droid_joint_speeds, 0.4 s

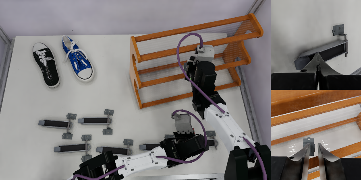R joints 7 91 60 12 12 4, 484 -277 188, 94 -10 -34, -10 -99 0, 18. L joints -74 141 111 -18 -24 -69, 207 -283 32, 55 -49 -67, -11 -84 53, 0. Camera 7 2 1003, 41 -5 -91, -4 -100 4

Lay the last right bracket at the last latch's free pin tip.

[0.00, 0.00, -0.01, 0.00, 0.00, 0.00, 0.80, 0.00, 0.00, 0.00, 0.00, 0.00, 0.00, 1.00]
